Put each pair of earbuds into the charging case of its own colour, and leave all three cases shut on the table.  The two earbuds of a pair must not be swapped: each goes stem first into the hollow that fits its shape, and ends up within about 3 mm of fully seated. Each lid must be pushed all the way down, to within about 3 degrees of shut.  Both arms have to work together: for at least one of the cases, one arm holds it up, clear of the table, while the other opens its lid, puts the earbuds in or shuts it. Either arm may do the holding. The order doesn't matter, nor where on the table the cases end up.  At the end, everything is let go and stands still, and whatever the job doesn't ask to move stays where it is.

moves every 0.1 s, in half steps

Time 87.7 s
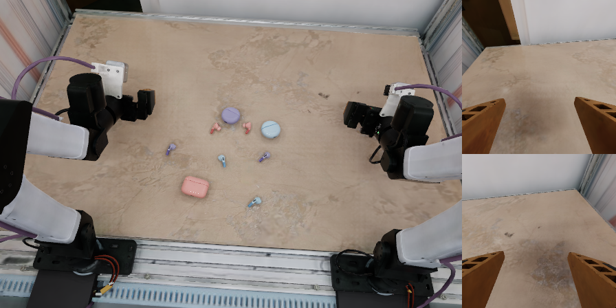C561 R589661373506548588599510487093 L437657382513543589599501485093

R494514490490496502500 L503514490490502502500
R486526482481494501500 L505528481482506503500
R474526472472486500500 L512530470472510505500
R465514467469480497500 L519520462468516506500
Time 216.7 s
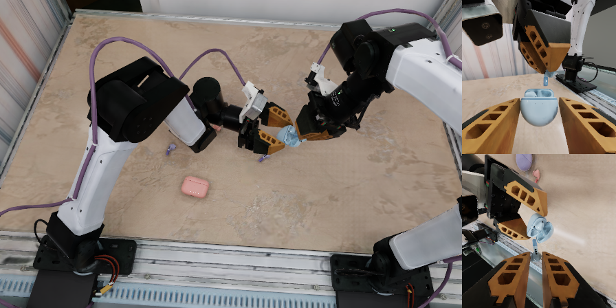C561 R538641337455589492588546512015 L533648344593495463462498407049

R498504501
hold
hold
R500500496
R500500496
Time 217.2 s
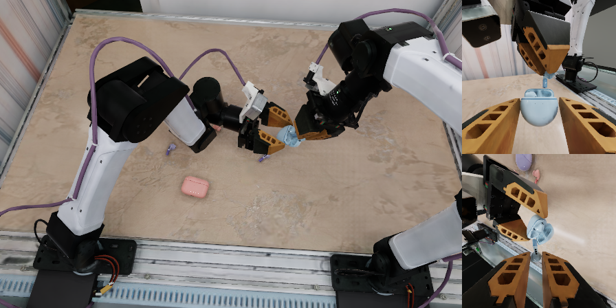C561 R537641337455589491588546512015 L533648344593495463462498407049

R502500495
R503500497
hold
hold
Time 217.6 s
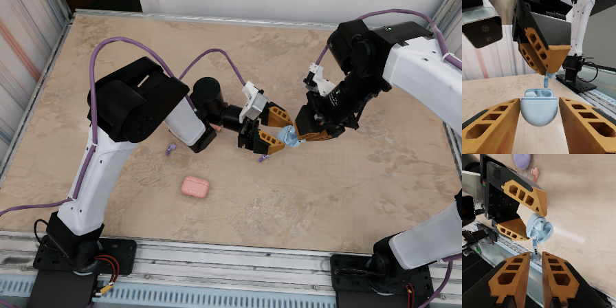C561 R538641337456589490589545511015 L533648344593495463462498407049

hold
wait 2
R496502501
R494504502500498500500
R493506505
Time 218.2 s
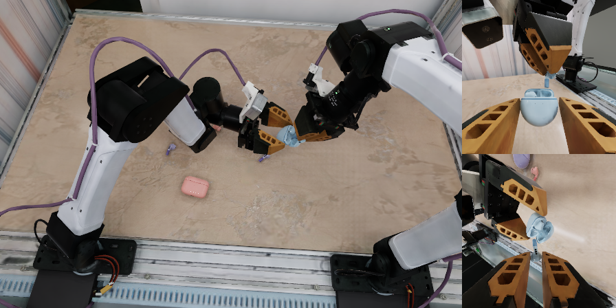C561 R537641337457590490589544511015 L533648344593495463462498407049

R494508507498496501500
R495508509
R496506506
R495506504
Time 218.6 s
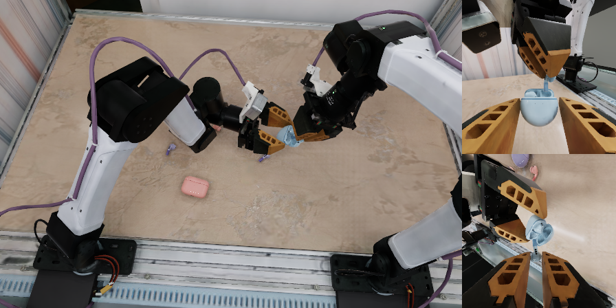C561 R537642337457590488589544511015 L533648344593495463462498407049

R493506505500498500500
R491508506
R490508508497496499500
R490508508
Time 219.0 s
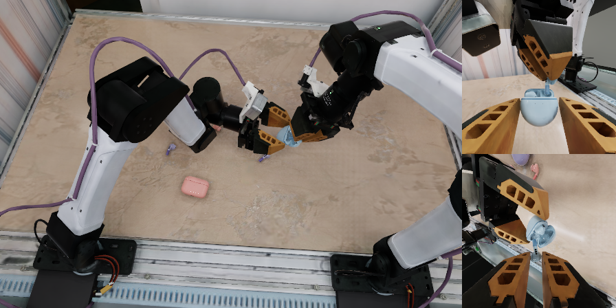C561 R536643338458590487589544511015 L533648344593495463462498407049

R492508507
R495508504
R497506503
R498506505
R498506505
R498506505
R498506505
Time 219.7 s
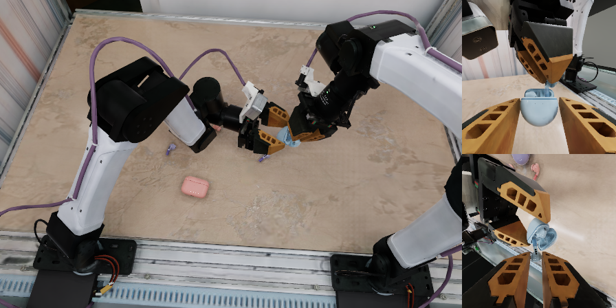C561 R535644338458590486589544511015 L533648344593495463462498407049

R498504505
R498504505
R498502505
R498502505
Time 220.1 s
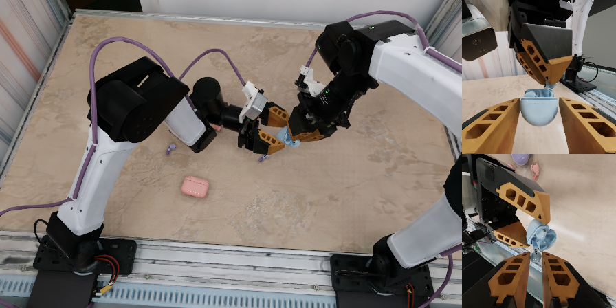C561 R535644338458590486589544512015 L533648344593495463462498407049

R497502503
hold
hold
hold
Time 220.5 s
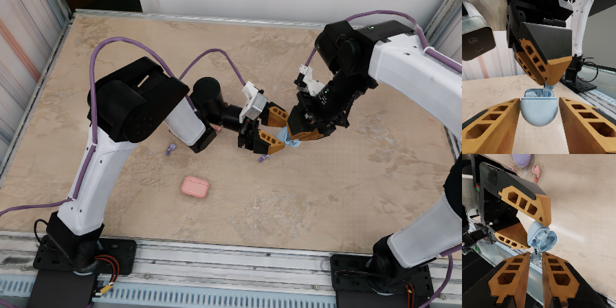C561 R534644339458590487589544512015 L533648344593495463462498407049

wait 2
R503500501
R501498504497504499500
R503498507
R504494509
R504492509
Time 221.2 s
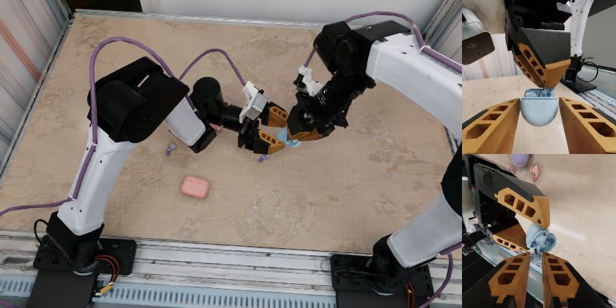C561 R534645339458590486589544511015 L533648344593495463462498407049

R506490509
R504492505
R501494504
R499496503
R498498505498500501500
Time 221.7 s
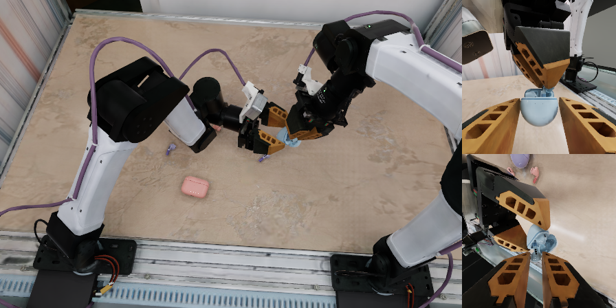C561 R534645340458590486589544511015 L533648344593495463462498407049

R496500506
R494502507497498499500
R494500507
R493500505 L500496500
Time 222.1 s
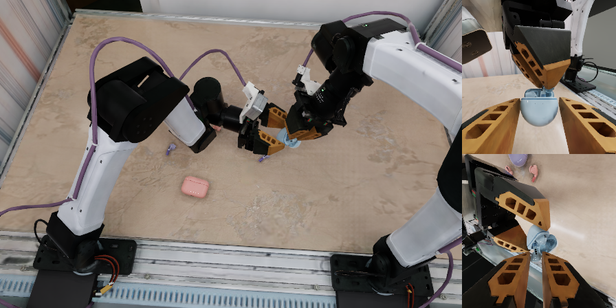C561 R534646340459590484590543510015 L533649344593496463463496407049

R493500505 L500494500
R494500507 L500494500
R494500507 L500494500
R494500507 L500494500
R494500507 L500494500
R494500507 L500494500
R495500504 L500494500
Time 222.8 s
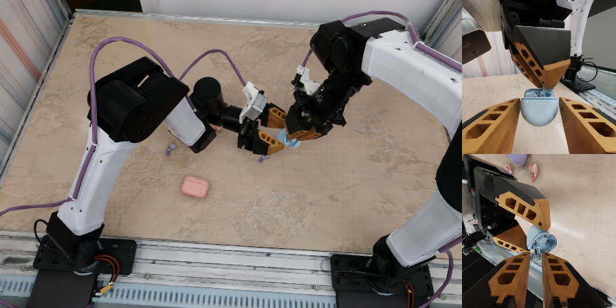C561 R534646340459590483590543510015 L533649344593496462462496408049

R495500504 L500494500
R497500503 L502494499
R497500503 L502494499
R497500503 L502494499
R497500503 L502494499
R497500503 L502496499
R497500503 L502496499
R497500503 L502496499
L502496499
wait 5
R499498503501502502500
R503494503503504501500
R506492504503504503500
R506490504503504503500
R506490504503504503500
R506490504503504503500
R504490505503504503500
R504490505503504503500
R502492506
R500494504
R498496505503502501500
R496498506
R494500507501502502500
R495500509
